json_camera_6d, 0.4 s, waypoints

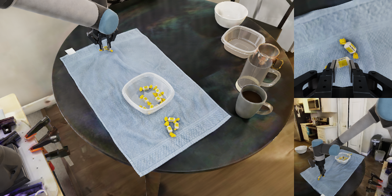R -186 -231 1089, 1 62 79, 96 -23 16, 21. Camera 768, 0 -62 -79
{"arm": {"position": [-0.186, -0.231, 1.089], "rotation": [-0.279, -0.755, 0.593, 0.960, -0.225, 0.165], "gripper": 0.021}}

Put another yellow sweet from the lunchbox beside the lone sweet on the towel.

{"arm": {"position": [-0.186, -0.228, 1.093], "rotation": [-0.280, -0.754, 0.593, 0.960, -0.225, 0.167], "gripper": 0.000}}
